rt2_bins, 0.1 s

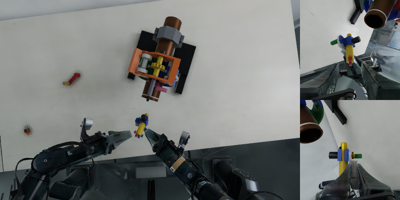R 186 -2 133, 63 62 -47, -61 1 -80, 12. L 191 78 184, 16 -81 -56, 35 -49 80, 46. Camera 296 -17 696, 2 1 -100, -5 -100 -1

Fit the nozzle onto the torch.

0 128 128 128 128 128 128 255 135 135 124 135 124 129 134
